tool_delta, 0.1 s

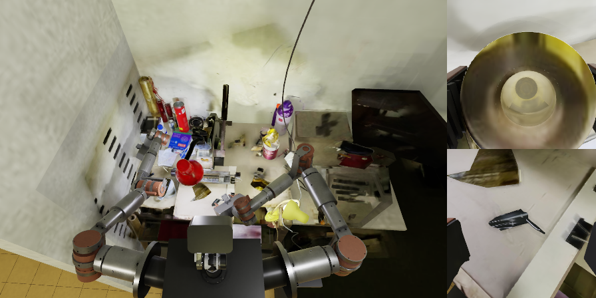R -25 1173 502, -37 73 58, 85 0 53, 71. L -522 1308 876, -44 89 14, 33 2 94, 62. Camera 1373, -2 82 57, 100 2 0

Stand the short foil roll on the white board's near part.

R500500500500500500501 L502499472500500500495
